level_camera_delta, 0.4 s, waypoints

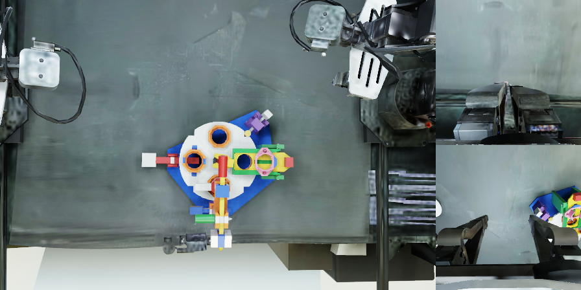R 245 623 162, -15 99 4, -22 0 -97, 62. L -289 611 114, 8 100 0, 2 0 -100, 0. Camera 852, 6 100 3, 100 -6 0

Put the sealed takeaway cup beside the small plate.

R526494471499485495501 L500500500500500500500
